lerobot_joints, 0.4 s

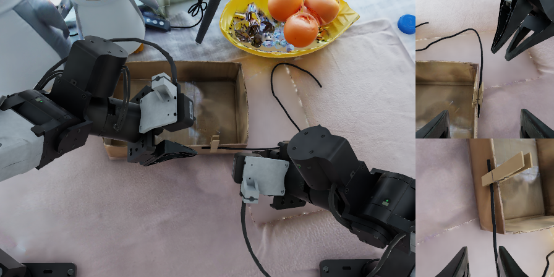R joints 50 59 26 -15 4 -45, 190 -98 91, 48 48 -74, 86 -8 50, 25. L joints -34 81 44 -11 44 35, 220 24 142, 2 -84 -53, -100 -4 3, 56. Camera -2 25 709, 36 -6 -93, -1 -100 5
{"right_j1.pos": 50.3, "right_j2.pos": 58.8, "right_j3.pos": 26.4, "right_j4.pos": -15.3, "right_j5.pos": 3.7, "right_j6.pos": -44.5, "right_grip.pos": 26, "left_j1.pos": -33.6, "left_j2.pos": 81.1, "left_j3.pos": 44.1, "left_j4.pos": -10.8, "left_j5.pos": 43.5, "left_j6.pos": 35.4, "left_grip.pos": 58}

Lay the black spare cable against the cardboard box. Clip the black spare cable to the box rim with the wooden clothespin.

{"right_j1.pos": 49.2, "right_j2.pos": 52.1, "right_j3.pos": 34.3, "right_j4.pos": -28.2, "right_j5.pos": 3.1, "right_j6.pos": -45.8, "right_grip.pos": 61, "left_j1.pos": -27.3, "left_j2.pos": 75.0, "left_j3.pos": 48.5, "left_j4.pos": -24.0, "left_j5.pos": 48.4, "left_j6.pos": 43.6, "left_grip.pos": 72}
